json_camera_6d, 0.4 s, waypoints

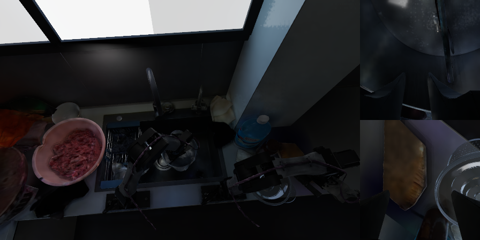R 550 229 801, 45 53 72, -76 65 -1, 87. L -67 203 1110, -11 28 95, 46 86 -20, 31. Camera 977, -2 -47 -88
{"right": {"position": [0.550, 0.229, 0.801], "rotation": [0.478, 0.537, -0.695, -0.756, 0.654, -0.015], "gripper": 0.087}, "left": {"position": [-0.067, 0.203, 1.110], "rotation": [0.880, -0.419, 0.226, 0.463, 0.863, -0.204], "gripper": 0.031}}

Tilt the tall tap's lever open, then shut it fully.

{"right": {"position": [0.550, 0.229, 0.801], "rotation": [0.477, 0.536, -0.696, -0.755, 0.655, -0.013], "gripper": 0.087}, "left": {"position": [-0.060, 0.135, 1.017], "rotation": [0.887, -0.454, -0.080, 0.461, 0.880, 0.113], "gripper": 0.032}}
